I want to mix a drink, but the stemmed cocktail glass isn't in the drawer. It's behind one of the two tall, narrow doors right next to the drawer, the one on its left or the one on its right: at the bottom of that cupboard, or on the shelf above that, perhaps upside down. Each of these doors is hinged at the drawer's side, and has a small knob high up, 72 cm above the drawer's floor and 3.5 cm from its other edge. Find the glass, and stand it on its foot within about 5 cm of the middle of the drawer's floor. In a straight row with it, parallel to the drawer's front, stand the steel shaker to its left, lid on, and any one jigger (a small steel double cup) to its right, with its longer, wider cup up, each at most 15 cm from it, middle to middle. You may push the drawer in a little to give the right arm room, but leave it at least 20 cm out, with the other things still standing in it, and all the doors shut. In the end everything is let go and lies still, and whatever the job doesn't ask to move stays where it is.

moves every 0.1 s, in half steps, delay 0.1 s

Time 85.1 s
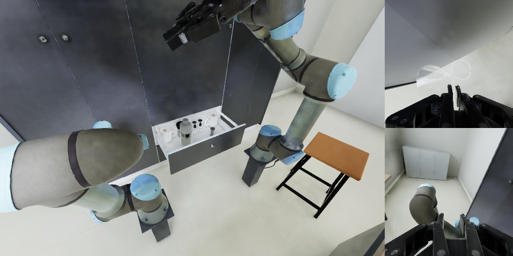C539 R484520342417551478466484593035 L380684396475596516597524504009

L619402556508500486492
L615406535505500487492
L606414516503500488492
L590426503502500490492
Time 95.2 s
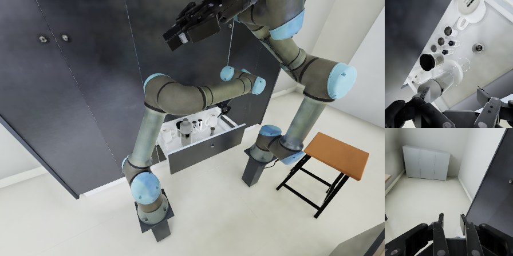C539 R484520342417551478466484593035 L530646458447585501581551470088

hold
hold
hold
hold
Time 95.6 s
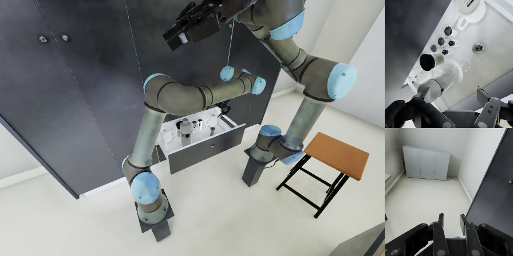C539 R484520342417551478466484593035 L530646458447585501581551470088

hold
hold
hold
hold
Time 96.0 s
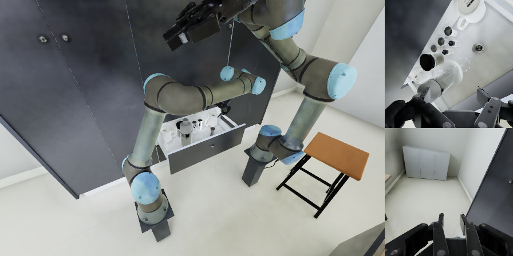C539 R484520342417551478466484593035 L530646458447585501581551470088

done
